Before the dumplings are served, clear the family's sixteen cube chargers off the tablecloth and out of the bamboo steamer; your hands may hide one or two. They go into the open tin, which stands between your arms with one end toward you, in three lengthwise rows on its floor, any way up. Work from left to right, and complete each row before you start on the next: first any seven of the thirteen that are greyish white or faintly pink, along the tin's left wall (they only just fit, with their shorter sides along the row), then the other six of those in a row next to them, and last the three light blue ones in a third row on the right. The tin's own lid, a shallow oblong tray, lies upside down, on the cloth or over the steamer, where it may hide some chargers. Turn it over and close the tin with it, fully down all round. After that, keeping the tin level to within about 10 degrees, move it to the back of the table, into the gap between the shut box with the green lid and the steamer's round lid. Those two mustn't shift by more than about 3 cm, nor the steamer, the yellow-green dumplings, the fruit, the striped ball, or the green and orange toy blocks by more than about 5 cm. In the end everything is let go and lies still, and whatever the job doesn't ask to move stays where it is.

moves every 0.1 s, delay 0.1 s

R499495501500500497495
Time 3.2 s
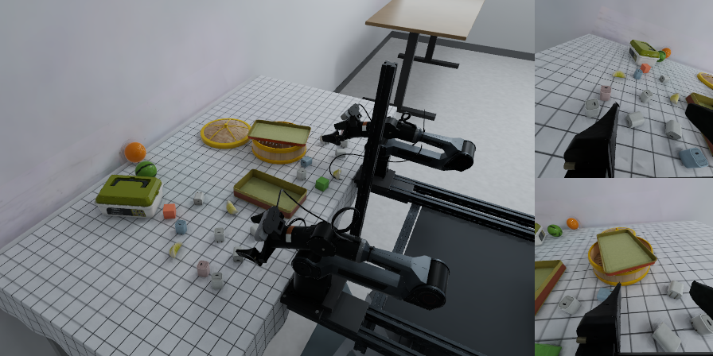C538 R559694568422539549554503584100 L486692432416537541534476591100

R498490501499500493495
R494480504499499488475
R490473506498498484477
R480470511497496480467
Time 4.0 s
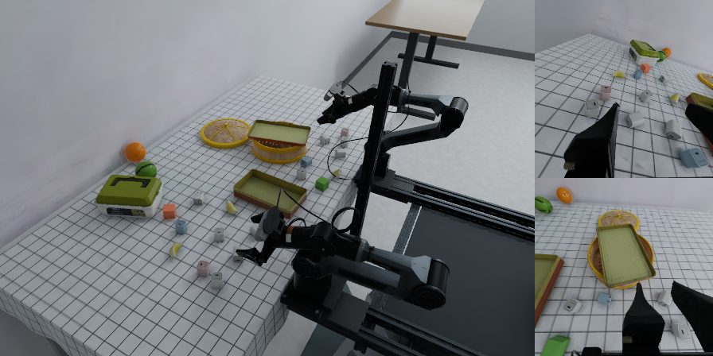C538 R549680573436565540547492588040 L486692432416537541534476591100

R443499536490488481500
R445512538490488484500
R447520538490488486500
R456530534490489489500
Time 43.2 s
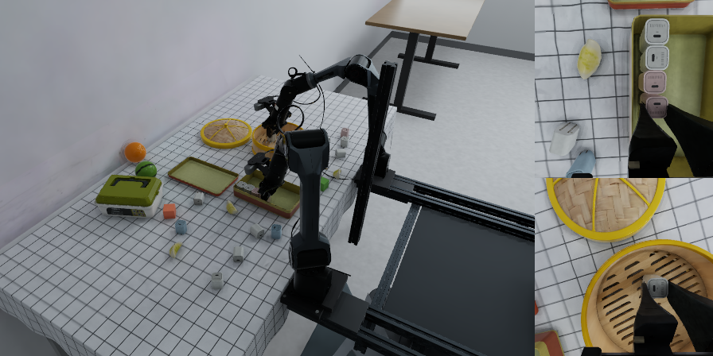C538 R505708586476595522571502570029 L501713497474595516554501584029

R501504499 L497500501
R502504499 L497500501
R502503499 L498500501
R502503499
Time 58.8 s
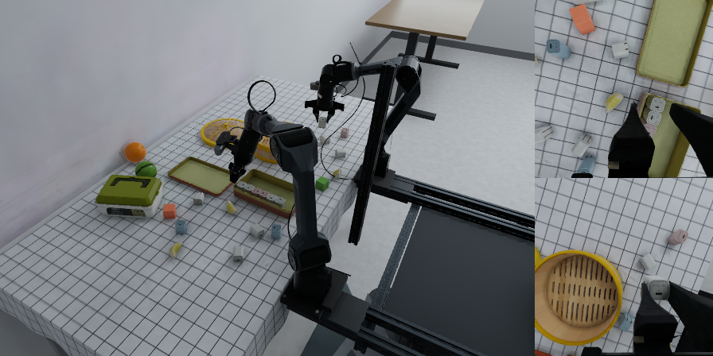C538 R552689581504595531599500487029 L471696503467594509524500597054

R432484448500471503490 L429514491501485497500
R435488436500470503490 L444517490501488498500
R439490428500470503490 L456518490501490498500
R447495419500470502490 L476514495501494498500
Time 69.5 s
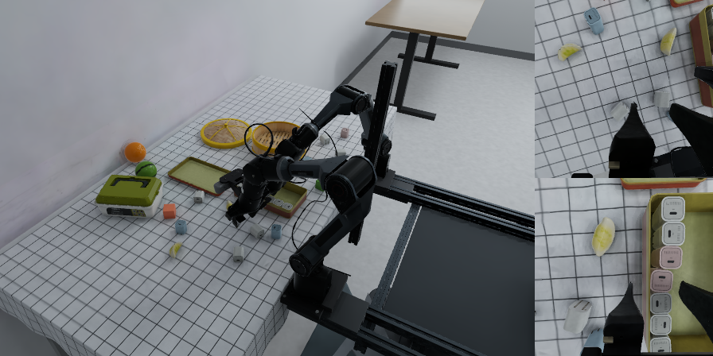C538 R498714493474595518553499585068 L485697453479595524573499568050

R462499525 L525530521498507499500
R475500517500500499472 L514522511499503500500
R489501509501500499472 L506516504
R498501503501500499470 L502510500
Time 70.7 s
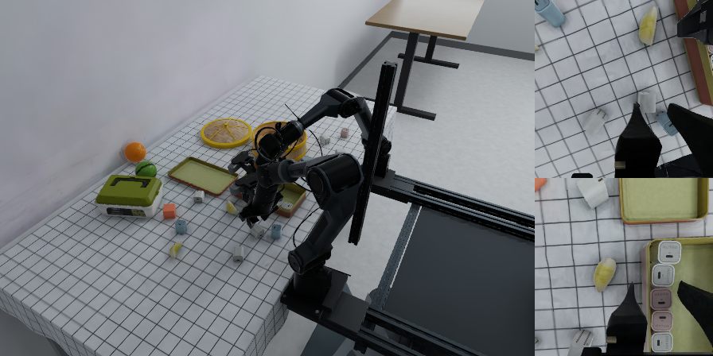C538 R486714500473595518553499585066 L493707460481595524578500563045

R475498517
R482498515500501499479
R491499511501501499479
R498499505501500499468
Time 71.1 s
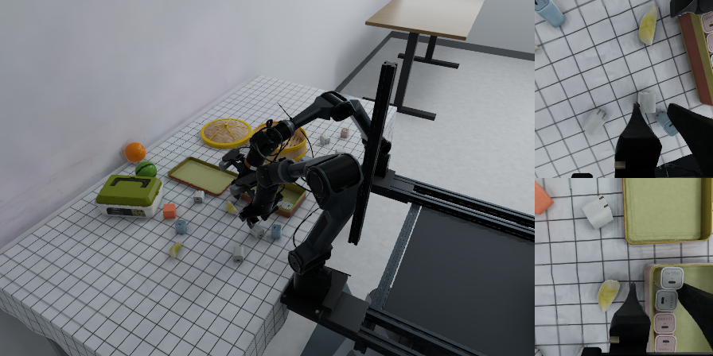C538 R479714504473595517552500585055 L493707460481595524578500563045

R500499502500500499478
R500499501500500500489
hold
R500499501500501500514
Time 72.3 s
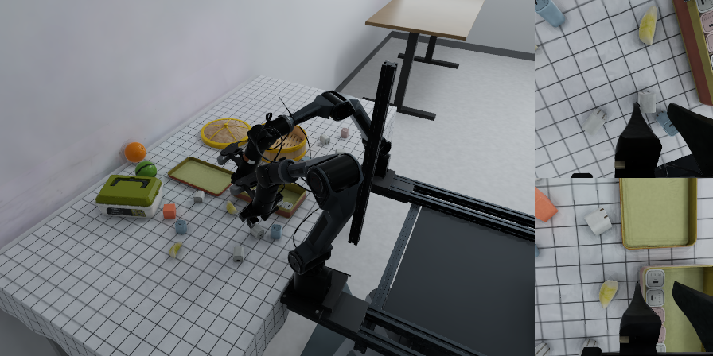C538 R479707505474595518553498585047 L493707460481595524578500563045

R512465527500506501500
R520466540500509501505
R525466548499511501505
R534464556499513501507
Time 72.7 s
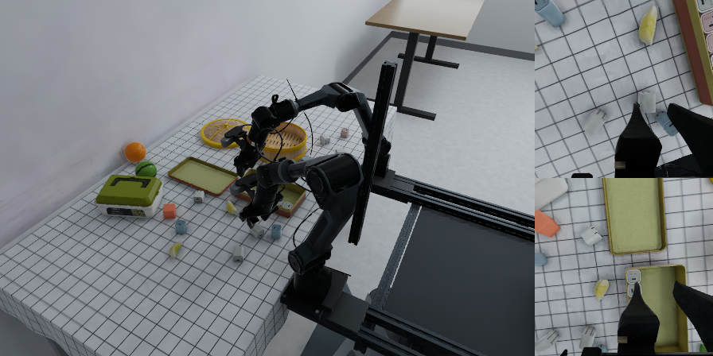C538 R483696513474595519558499582051 L493707460481595524578500563045

R541462560499515502505
R551465562499517502505
R558468562499518503500
R566476561499518502500
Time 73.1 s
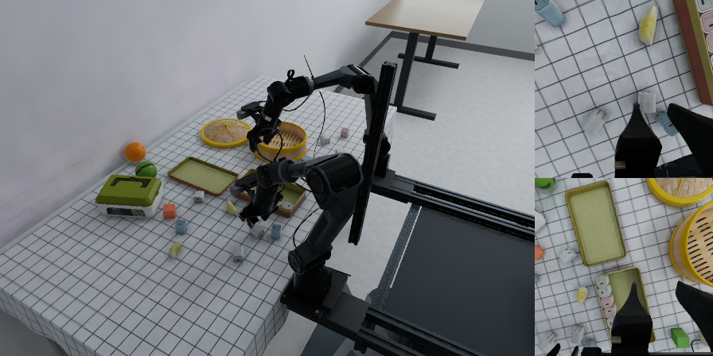C538 R496684532476595521570502571058 L493707460481595524578500563045

R572483560500519502500
R577493555500519501500
R580501550500520500500
R581511543501520499500
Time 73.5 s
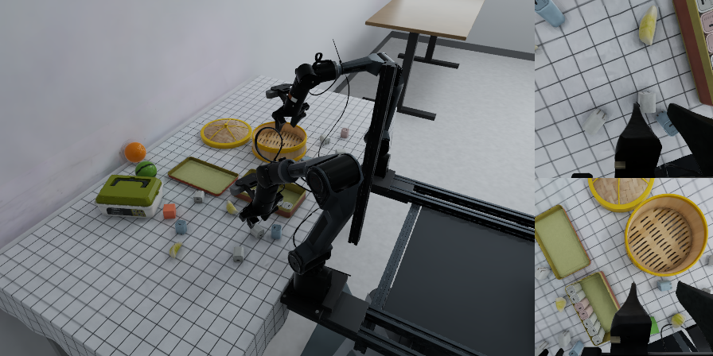C538 R519678551479595525584504555059 L493707460481595524578500563045

R581518538501520498500
R578526530501520497500
R575530525501519496500
R568534518501517497500
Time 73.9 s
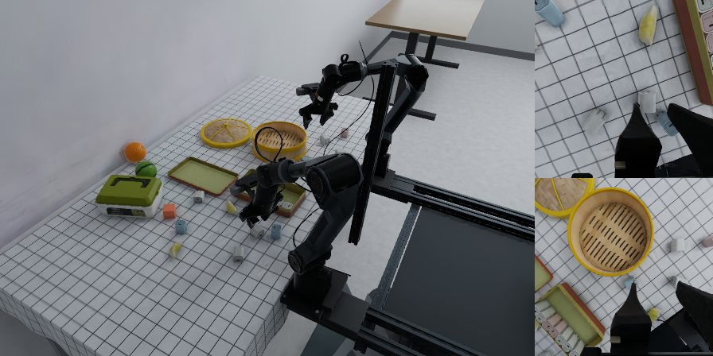C538 R546684562488595528594502535059 L493707460481595524578500563045

R562536514501515498500
R550538510501513500500
R541540507502511501500
R528535505502508502500
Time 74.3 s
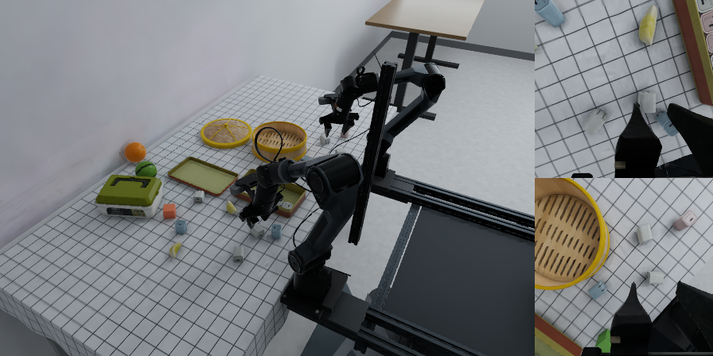C538 R566696566496595530598498519059 L493707460481595524578500563045

R518530504502505502500
R508518504501503502500
R503510503
R500504502
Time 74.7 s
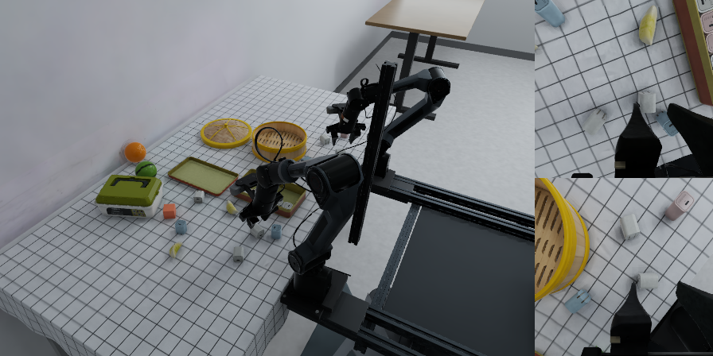C538 R572705567498595530599499512059 L493707460481595524578500563045

R500502502
R501502502
R501501502
R501501502
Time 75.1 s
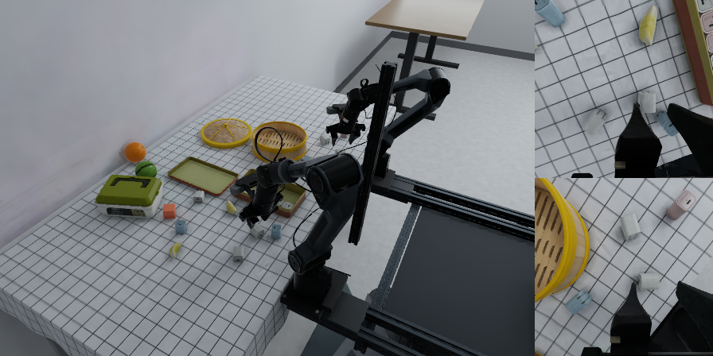C538 R572705567497595530599499512059 L493707460481595524578500563045

R501501502
hold
hold
hold
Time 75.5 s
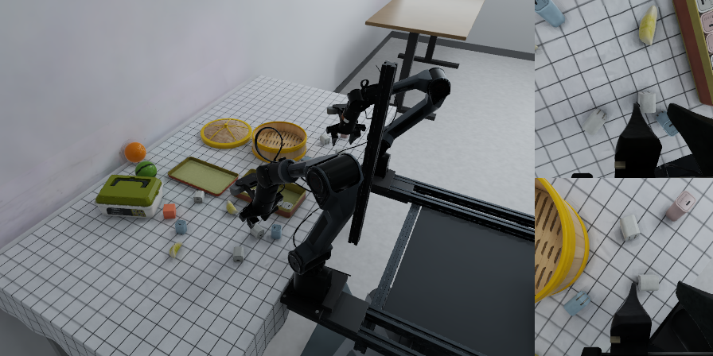C538 R572706567497595531599499512059 L493707460481595524578500563045

hold
L500505500500500500494
L500510500500500500494
L500517501
L500522502
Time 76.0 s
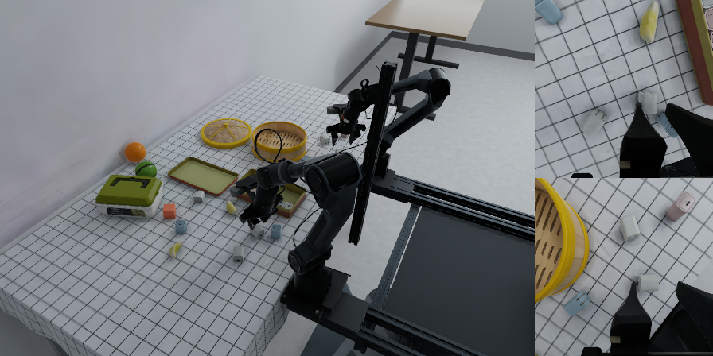C538 R572705567497595531599500512059 L493709460481595523578500563039

L500521503
L500518503502500501500
L499510502502500501492
L499504502501500501492
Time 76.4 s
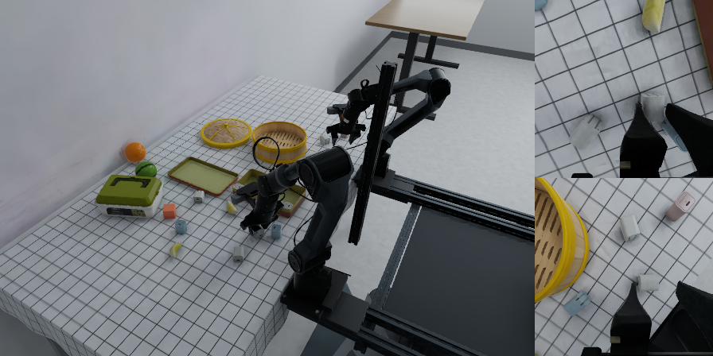C538 R572705567497595531599500512059 L494716460481595523578500563037

L499500501500500501481
L499500500500500500485
L499500500500500500488
L500500500500500500488
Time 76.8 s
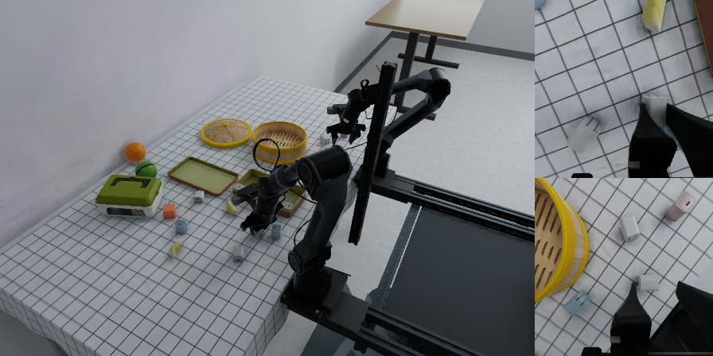C538 R572705567497595531599500512059 L493716461481595524578500563029

L500499501500500500489
hold
L500490500
L500479500
L497463506
L494451515502498500490
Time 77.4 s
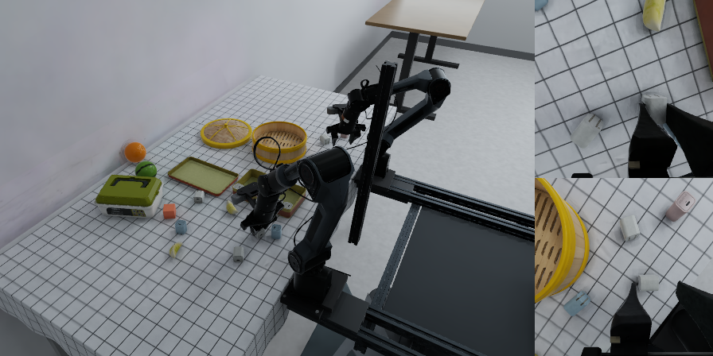C538 R572705567497595531599500512059 L493714460481596522578501563029

L489452532502495500490
L487458545501493499490
L485469560501490499490
L483479568500488499490
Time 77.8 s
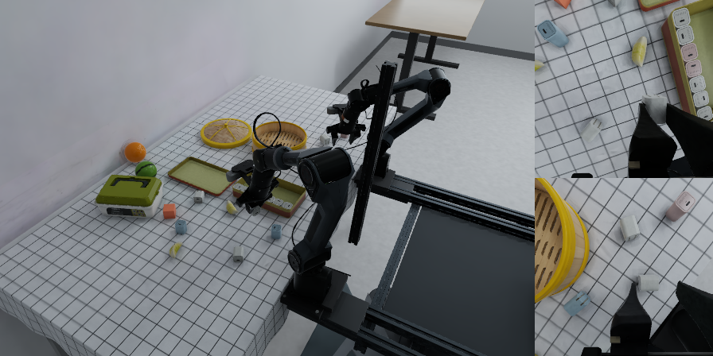C538 R572705567497595531599500512059 L490700472481595523575499566029

L486487574500486499490
L490491577500486500490
L496499573500486501490
L499505568501486501490
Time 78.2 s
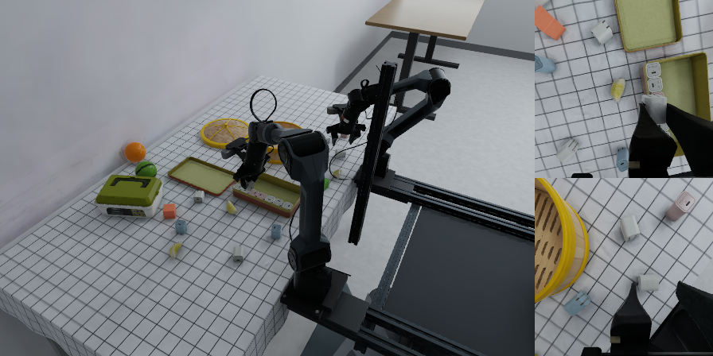C538 R572705567497595531599500512059 L485697497478596520565499576029

L502511553501488502490
L503513541501490502490
L502509523501494502490
L500503511501496501490
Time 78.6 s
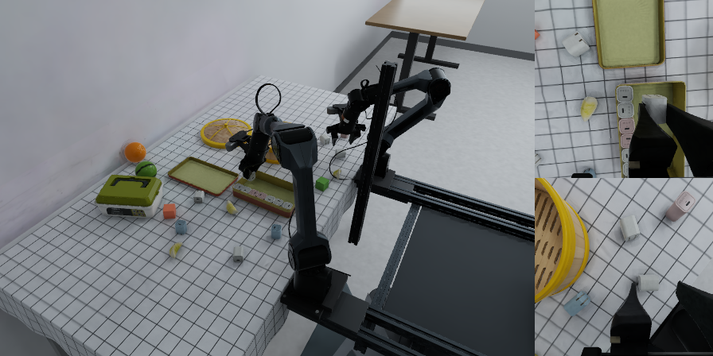C538 R572705567497595531599500512059 L486703514475595517556500583029

L499497504
L498494503
L498493503
L498493503
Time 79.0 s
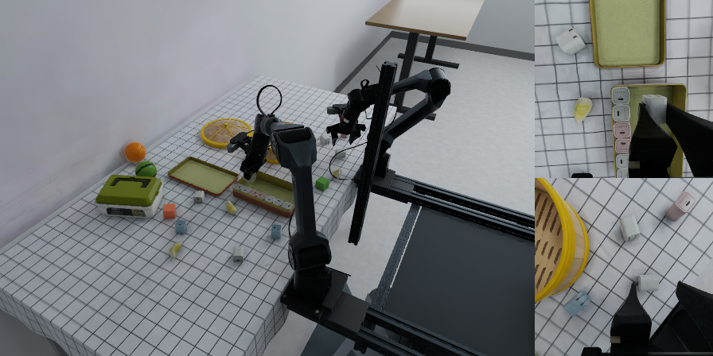C538 R572705567497595531599500512059 L486705515475596516554500584029

L498493503
L498493503
L499495502
L499496500
L500498499
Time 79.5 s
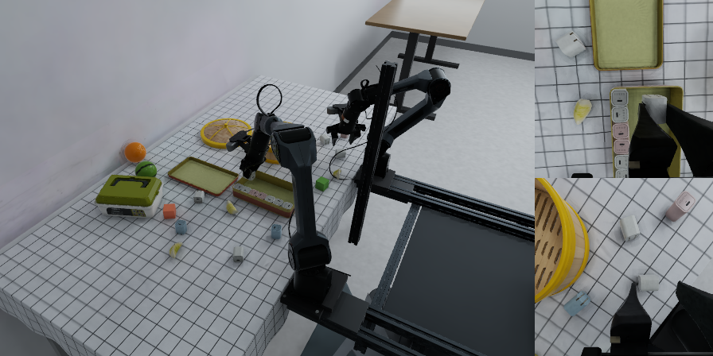C538 R572705567497595531599500512059 L486704516474595517554500584029

L501498499
L501498500
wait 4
R500506499 L500503500
R500511499 L500507501
R500519498 L499515501
R500524498 L500522502500499500490
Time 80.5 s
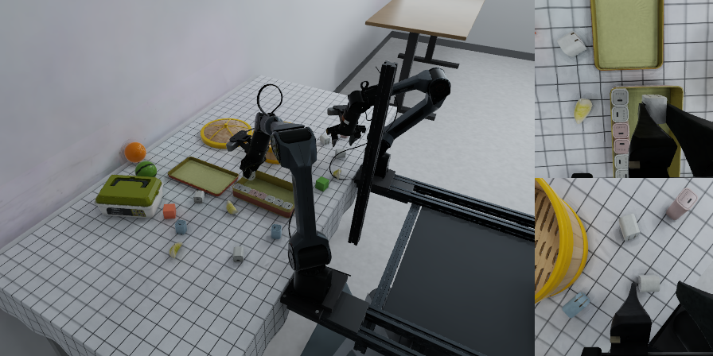C538 R573707567496595531599501511059 L486704516474595517553500585029

R500524498499499500500 L499528502
R500521498 L499531502499498500490
R499513498499499500489 L498527501
R500507499500500500489 L497522501
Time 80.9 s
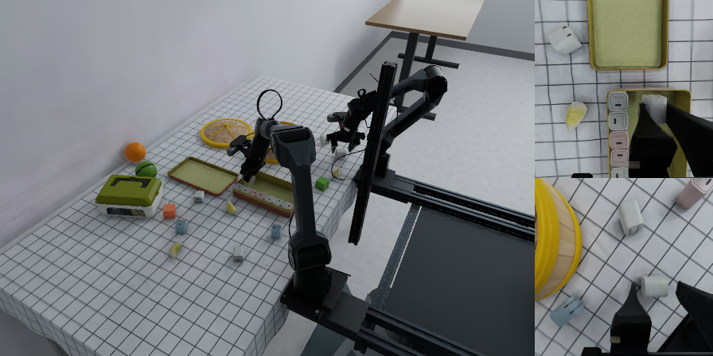C538 R573714567494595531599502512056 L485710517473595517552500585029

R500503500500500499468 L497516500
R501502500500500498474 L497512499
R501502499500499498486 L497510498
R501502499500499498489 L497510498
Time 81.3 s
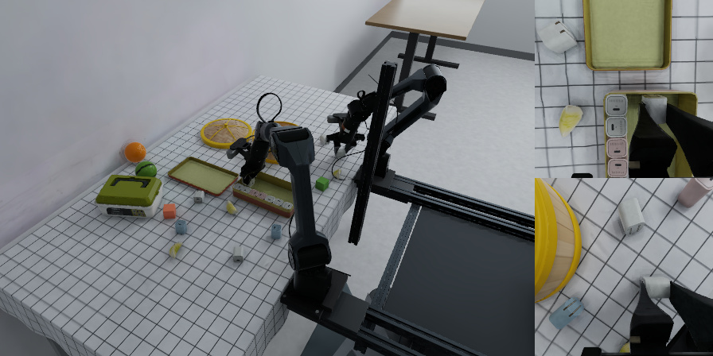C538 R572715567493595531599503511034 L485712517473595517552499585029

R501502499500499499489 L498510498
R501502499499500499489 L498509498
R502502499 L498509498
L499508498
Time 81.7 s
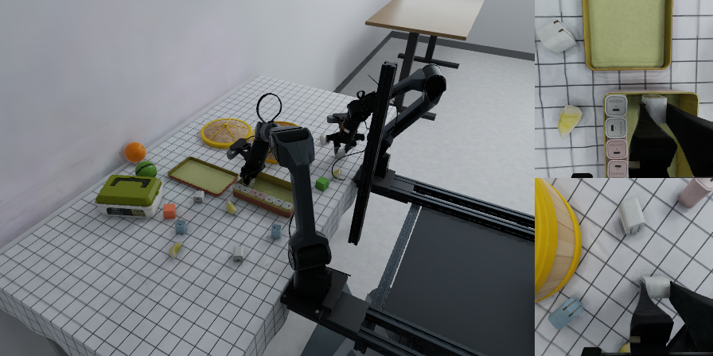C538 R572715567494595531599503512034 L485713518473595517552500585029

L499505498
L498502498
L499501499
hold
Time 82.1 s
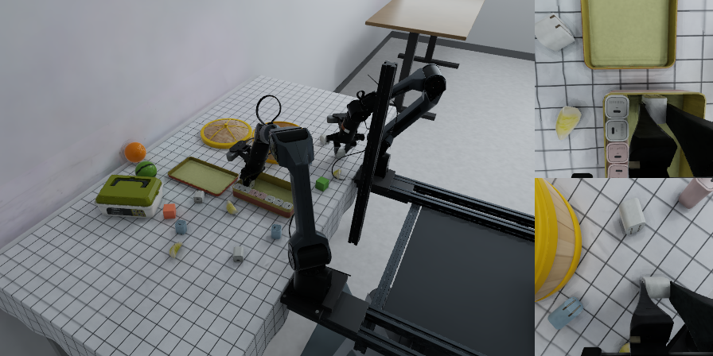C538 R572715567494595531599502512034 L485714517473595516552500585029

hold
hold
hold
R501491499 L500500500500500500514
R501480499 L500500500500500500506
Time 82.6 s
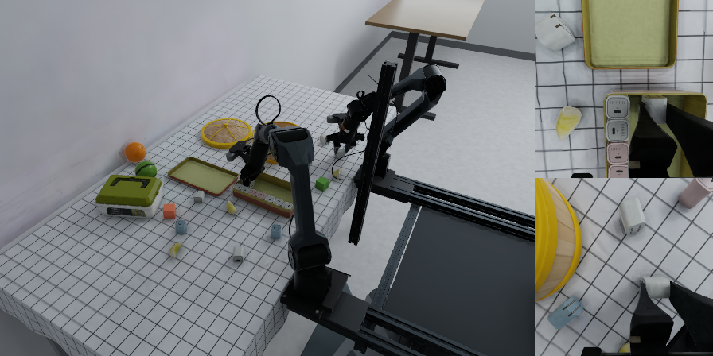C538 R572715567494595531599502513034 L485714517473595516552500586031

R499466499 L500495500
R498455500500500500490 L500490500
R487454500501496501490 L500476500
R479459498501493501490 L500463500
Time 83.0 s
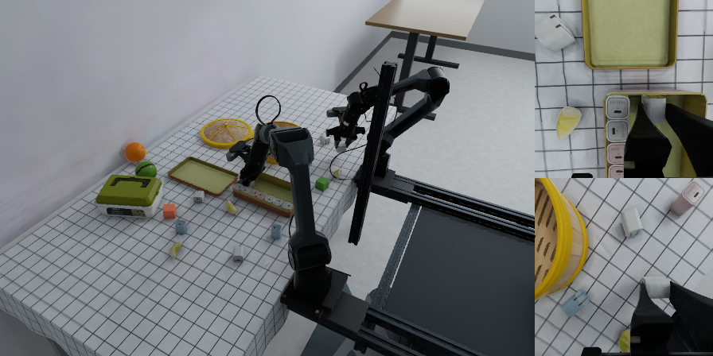C538 R572706566496595530599500513034 L484714517473595516552500585035

R464463494500489502490 L494456498501497500500
R454465491500486501490 L488456497501495499500
R442466486500483501490 L471461492501490499500
R436467481500481501490 L458463488501485499500
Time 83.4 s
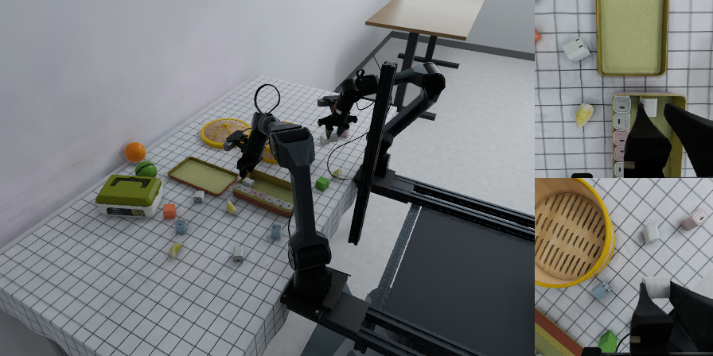C538 R560695565491595530597502525034 L481703517472595515550501587035

R429470474500479501490 L445470481501481499512
R425473467500478501490 L438477476501479499512
R423480458500477501490 L438497472500478498515
R423485452500477501490 L440512470499478498509
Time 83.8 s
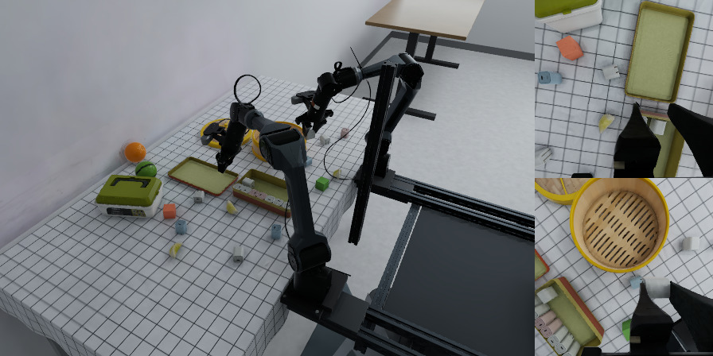C538 R536688556485595527588501547034 L462694511468594510531500595048

R427493445500477501490 L451525472500480498509
R431499441500477502490 L459531476501483498505
R439505438500478502490 L475525486502489499500
R444509437500479503490 L487520494501494499500
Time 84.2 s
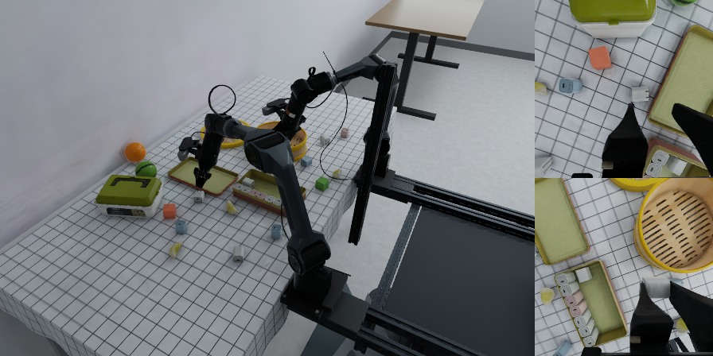C538 R512689539481595523573499568034 L446701501468595503511501599059

R453513439500481503490 L496511499501497499500
R459517442499483503490 L500504501
R469519453499487503490 L501501501
R475519461499489504490 L502501501
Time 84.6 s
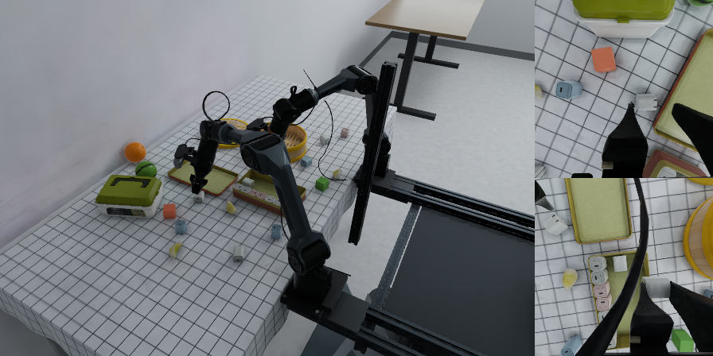C538 R498698520477595519558498581034 L443705500468595502507500600059

R484511475498494504490 L502500501
R490503486499496504490 L502500501
R493494494499498504490 L502500501
R494490497499499504490 L502500501
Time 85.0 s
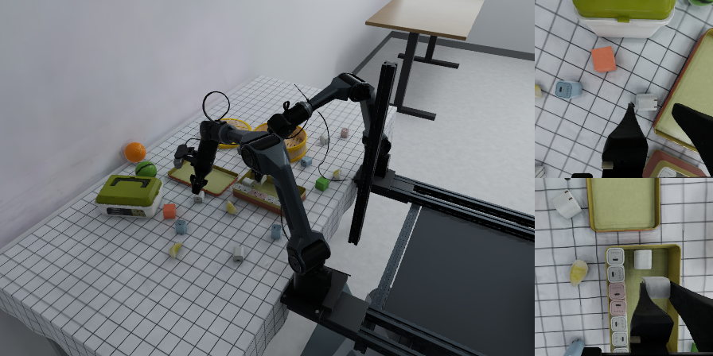C538 R494705513476596517552498585034 L443705500468595502507500600059

R495490497499500503490
R496490498499500503490
R496490498500500503490
R496489498500500503490
R496490498499500503490
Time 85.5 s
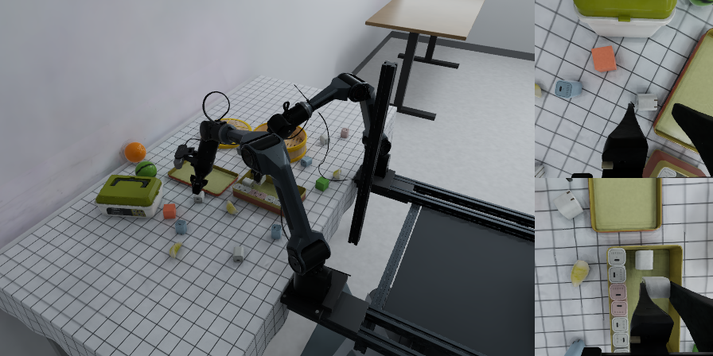C538 R494705513475595517552499586034 L443705500469595502507500600059

R498491499
R499494500
R499494500
R499496500
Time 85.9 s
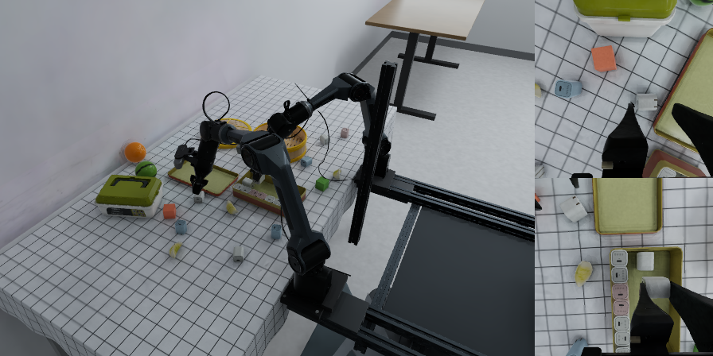C538 R493704512473595516552500586034 L443705500469595502507500600059

R500498500
hold
hold
hold
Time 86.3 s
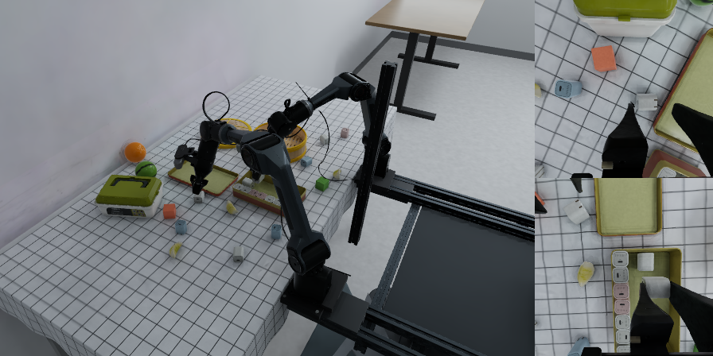C538 R493703512473595516552501586034 L443705500469595502507500600059

hold
R501505500 L500505500
R500509500 L500511501
R501516500 L500518502
R501522500 L499524502
R500527500 L499526501500499499500
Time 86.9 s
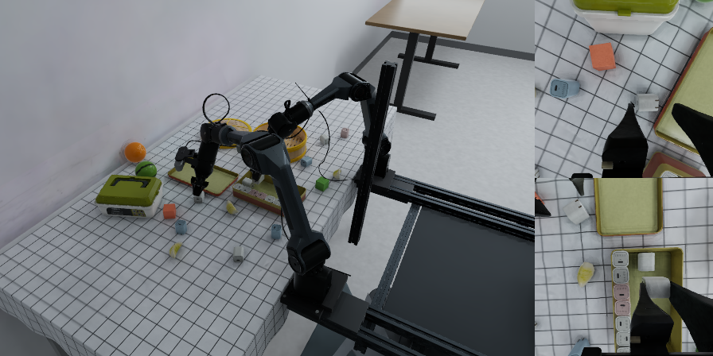C538 R493704512472595515552502585034 L444708500469595503506499600059

R500529500501499499490 L499524501
R498526501 L499516501499500500488
R496521501 L499509500499500500488
R495515502 L499505500499500501468
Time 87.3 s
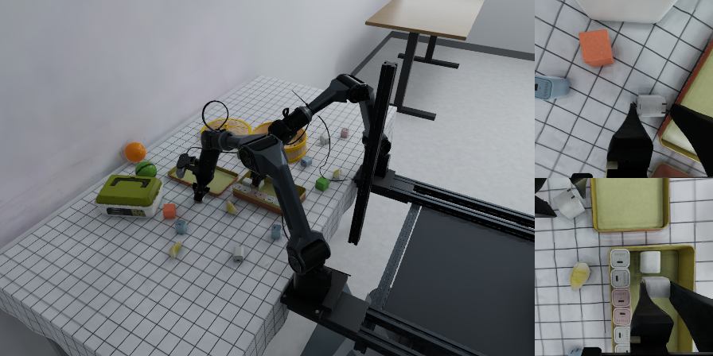C538 R492710512471595515552502586034 L444714501470595503505498600051

R496511502 L499503499499500501474
R497507502 L499503499499501501487
R497505502 L499504499499501500489
R497505502 L499503499499501500489
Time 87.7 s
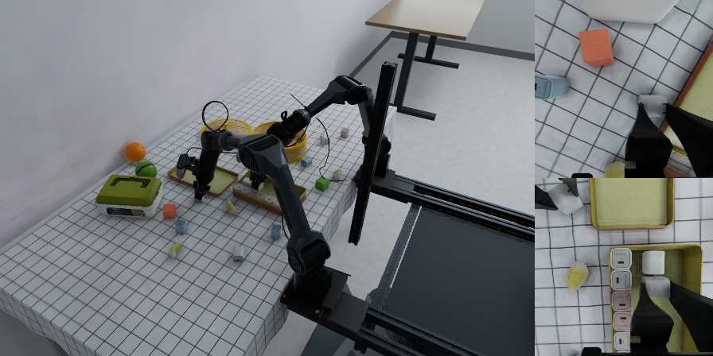C538 R492712512472595516551501586034 L444714501469595503504498600034

R497506502 L499503499499501500489
R498506501 L499503499
R498505501 L499503500
R499503501 L500503500
L500503500
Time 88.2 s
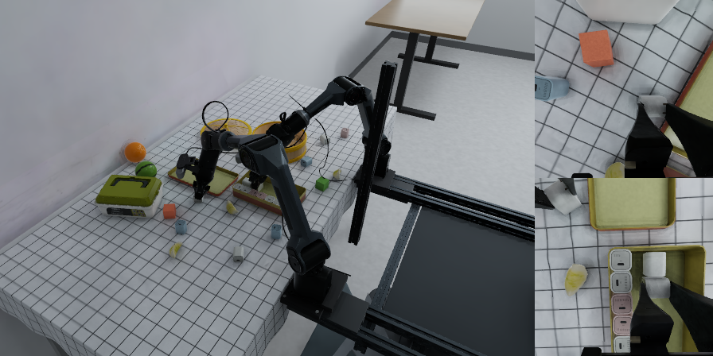C538 R492713512473595516551501586034 L443714501469595503505498600034

L500502500
L500502500
L500502500
L500502500
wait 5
R500500500500500500514 L501492499
